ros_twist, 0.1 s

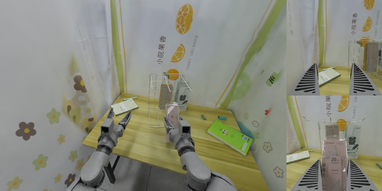R 531 -149 161, 97 0 -23, 0 -100 0, 84. L 555 156 200, 99 -15 0, -15 -99 -1, 105. Base. Camera 50 28 673, 82 0 -58, 0 -100 0

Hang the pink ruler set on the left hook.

right_twist: {linear: {x: 0.027, y: 0.102, z: 0.116}, angular: {x: -0.12, y: -0.70, z: -0.05}}
right_gripper: {position: 0.079}
left_twist: {linear: {x: 0.004, y: 0.000, z: 0.007}, angular: {x: 0.00, y: 0.00, z: 0.00}}
left_gripper: {position: 0.106}
cmd_vel: {linear: {x: 0.000, y: 0.000}, angular: {z: 0.00}}
